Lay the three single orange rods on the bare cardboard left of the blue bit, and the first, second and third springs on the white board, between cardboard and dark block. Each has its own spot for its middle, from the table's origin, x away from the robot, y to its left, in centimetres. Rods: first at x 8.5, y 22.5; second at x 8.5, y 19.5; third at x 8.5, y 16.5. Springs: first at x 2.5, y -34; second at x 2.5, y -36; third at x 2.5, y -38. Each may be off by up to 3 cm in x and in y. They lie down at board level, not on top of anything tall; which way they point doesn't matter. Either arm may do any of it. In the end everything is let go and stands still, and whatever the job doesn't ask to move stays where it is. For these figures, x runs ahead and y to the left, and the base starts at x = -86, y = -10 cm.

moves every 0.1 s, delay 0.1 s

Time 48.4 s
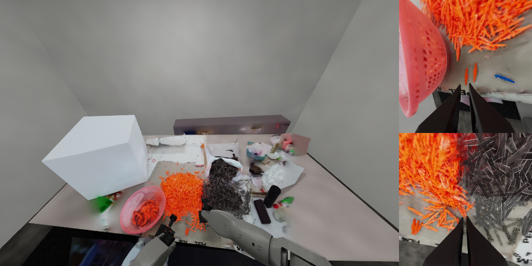C535 R507745334496597525599500513006e587649258 L434746317462581544581552473016e408645213 E500533

hold
hold
R510495495 L514493496498495495514
R520489490 L527487494497491491514
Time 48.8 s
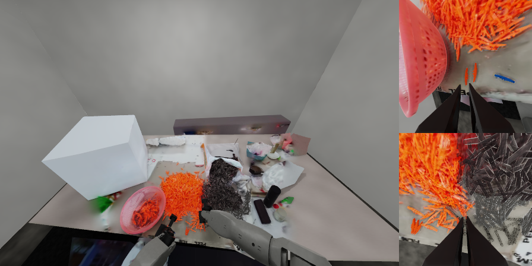C535 R508745333496597525599500513006e588649258 L434746316462582542581552473019e409645213 E500533

R520492492 L526487498499494492509
R527494491 L534493494498494491500
R531492489499500500500 L536495491497491490500
R521492489 L528495495498493493500
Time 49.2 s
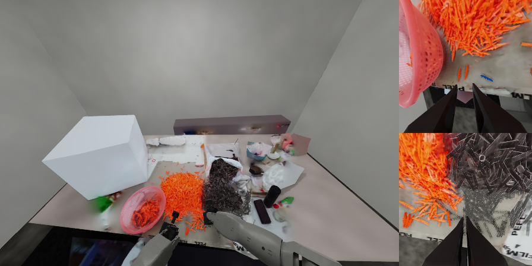C534 R519738328497597524599500513006e599645252 L445738314466587536589542482030e416644209 E500533

R530498491499500499500e522497486 L535496498498494491500
R533498490e524496484 L536498499497491490500
R524498489 L527496503499492493500
R529501488498499499500 L535499502498493491500e523508502
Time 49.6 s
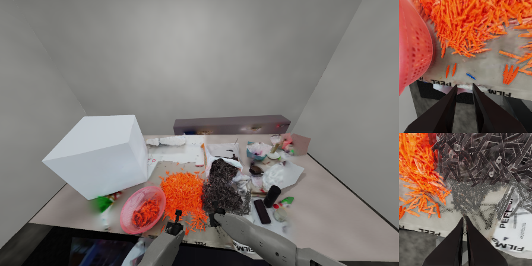C534 R529736324497597523599500513006e609644247 L456737314472591530594532492030e426648207 E500533

R532500489 L538501501497492489500e527509503
R524498492 L528499504498493493500
R531500492499501499500 L530498505499493493500
R532500489 L536500503498491490500
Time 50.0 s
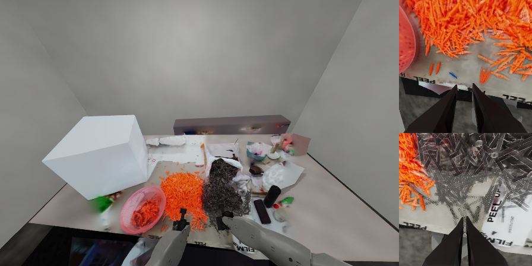C534 R540737320498598521599499514006e618642244 L468737314480595525598520500030e436652207 E500533

R524498491 L529501502498493492500
R530500491499500499500 L532500503498493492500
R532499490 L536501503497491490500
R524498492499499501500 L527500504498492492500
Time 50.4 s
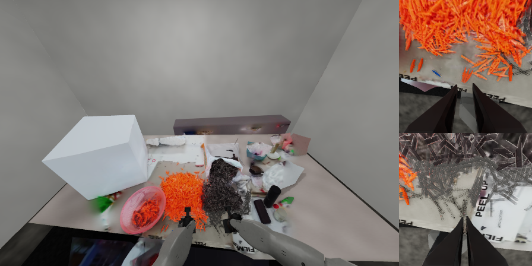C534 R550737317498598520599500513006e625639241 L479737315489597520599509510030e446654208 E500533

R529499491 L534499504499494494500
R530499491499500500500 L537499504499495495500e524502508
R526499491 L532500504498496495500e520501508
R526503493 L534499506499498497500
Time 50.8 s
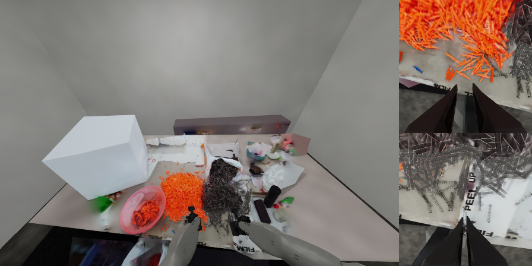C534 R560737313497598518599501514006e633635238 L491738316495598517598501519030e456656210 E500533

R522503495 L530500506
R518503495 L530501505
R516503497 L526501504
R511506498 L516505504
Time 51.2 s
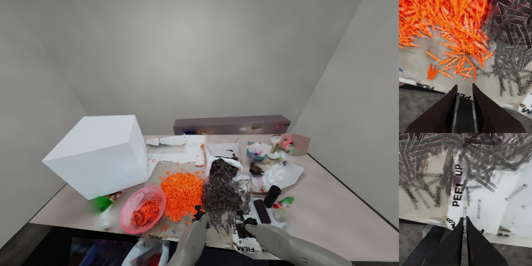C534 R568739311497598518599501514006e638632236 L502739318497599516598499520030e463656213 E500533

R505508500 L509508503
R503508501 L506509502
R502506501 L504507502
R500504502 L504506501
